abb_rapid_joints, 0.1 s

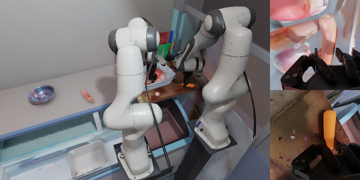R joints 0 13 -9 -154 9 167 -77, 396 -325 485, -1 0 -100, -85 52 1, 25. L joints -13 27 -19 -116 8 136 -129, 474 -64 540, -14 0 -99, -99 -1 14, 51. Camera -427 391 1422, 67 -24 -70, -33 -94 0
T_ROB_R: MoveAbsJ [0.5,13.3,-9.0,-153.9,8.8,167.5,-77.0], vmax, fine, tool0;
T_ROB_R: g_MoveTo 25.0;
T_ROB_L: MoveAbsJ [-13.1,27.4,-19.2,-116.3,7.6,135.6,-128.8], vmax, fine, tool0;
T_ROB_L: g_MoveTo 51.3;

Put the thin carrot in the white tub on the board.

T_ROB_R: MoveAbsJ [0.6,13.1,-9.0,-154.0,8.8,167.4,-76.8], vmax, fine, tool0;
T_ROB_R: g_MoveTo 0.0;
T_ROB_L: MoveAbsJ [-13.0,26.9,-19.2,-116.4,7.5,135.1,-128.7], vmax, fine, tool0;
T_ROB_L: g_MoveTo 51.5;
